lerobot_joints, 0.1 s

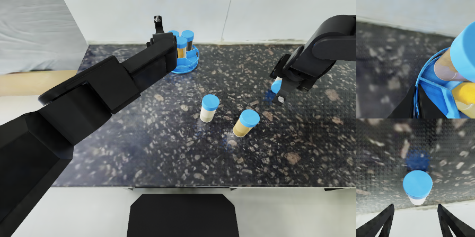R joints -87 47 111 -97 11 67 28, 591 -334 72, 45 -33 -83, 59 81 0, 63. L joints 53 -6 -61 60 48 56 -48, 754 89 37, 65 13 -75, 19 -98 0, 5. Torso joints 60. Base. Camera 219 25 458, 50 0 -87, 0 -100 0
{"right_j1.pos": -87.2, "right_j2.pos": 46.7, "right_j3.pos": 111.2, "right_j4.pos": -96.9, "right_j5.pos": 11.0, "right_j6.pos": 67.0, "right_j7.pos": 28.3, "right_grip.pos": 63, "left_j1.pos": 53.5, "left_j2.pos": -6.1, "left_j3.pos": -61.3, "left_j4.pos": 59.9, "left_j5.pos": 47.9, "left_j6.pos": 55.7, "left_j7.pos": -47.6, "left_grip.pos": 5, "t1.pos": 60.0, "forward.pos": 0.0, "left.pos": 0.0, "turn_left.pos": 0.0}

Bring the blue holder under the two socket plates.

{"right_j1.pos": -87.0, "right_j2.pos": 46.6, "right_j3.pos": 112.1, "right_j4.pos": -95.7, "right_j5.pos": 13.3, "right_j6.pos": 65.3, "right_j7.pos": 27.1, "right_grip.pos": 80, "left_j1.pos": 53.5, "left_j2.pos": -6.1, "left_j3.pos": -61.3, "left_j4.pos": 59.9, "left_j5.pos": 47.9, "left_j6.pos": 55.7, "left_j7.pos": -47.6, "left_grip.pos": 0, "t1.pos": 60.0, "forward.pos": 0.0, "left.pos": 0.0, "turn_left.pos": 0.0}
